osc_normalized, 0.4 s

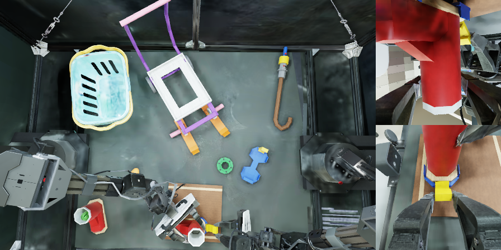R -223 -81 46, 1 84 -54, 100 0 1, 22. L -219 -7 101, -65 -63 -42, 70 -72 0, 48. Camera 3 7 866, 15 2 -99, 1 -100 -1

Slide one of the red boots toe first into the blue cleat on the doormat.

[-0.011, -0.004, 0.004, -0.013, 0.003, 0.011, -0.08, 0.000, 0.000, 0.000, 0.000, 0.000, 0.000, 0.87]
